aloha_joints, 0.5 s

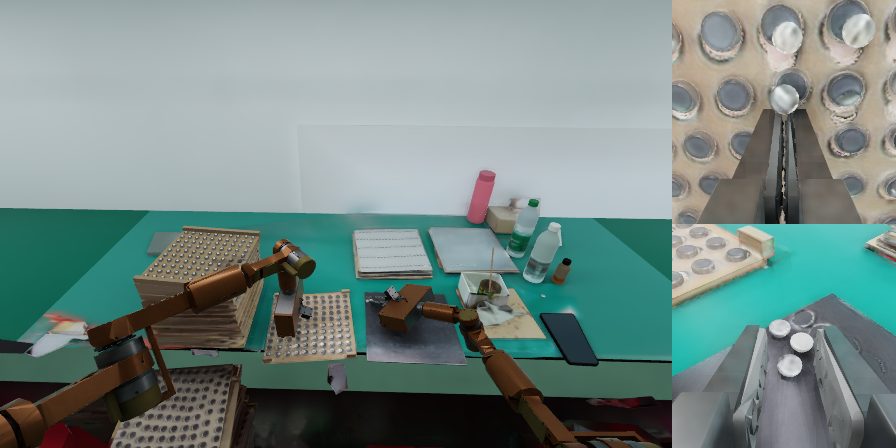R joints 148 -91 -72 -31 66 44 -87, 853 -120 23, 58 69 -42, 77 -64 1, 15. L joints 11 97 -38 -34 -48 81 45, 747 119 29, 6 -1 -100, -100 5 -6, 0. Base. Camera 158 0 742, 84 0 -54, 1 -100 0
[0.191, 1.694, -0.666, -0.594, -0.846, 1.421, 0.790, 0.00, 2.575, -1.587, -1.251, -0.533, 1.153, 0.773, -1.527, 0.18, 0.000, 0.000, 0.000]

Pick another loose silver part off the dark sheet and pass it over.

[0.197, 1.698, -0.664, -0.584, -0.844, 1.408, 0.790, 0.00, 2.589, -1.588, -1.244, -0.496, 1.168, 0.761, -1.558, 0.15, 0.000, 0.000, 0.000]
